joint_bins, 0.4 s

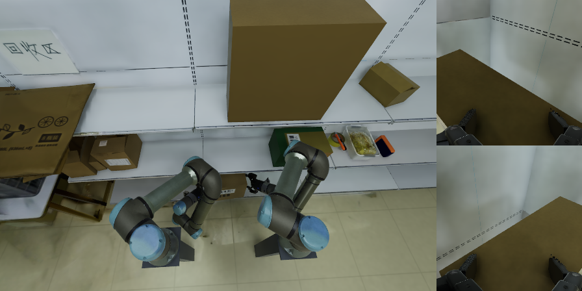R joints 56 13 114 -226 -34 -140, 446 -173 397, 53 64 -56, -68 -7 -73, 88. L joints 47 23 104 -274 -87 60, 417 120 398, 66 -52 -54, 67 7 74, 88. Camera -87 43 1757, 53 -2 -85, -5 -100 -1

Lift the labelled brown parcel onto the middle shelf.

109 130 136 143 131 98 255 112 129 128 128 138 122 255
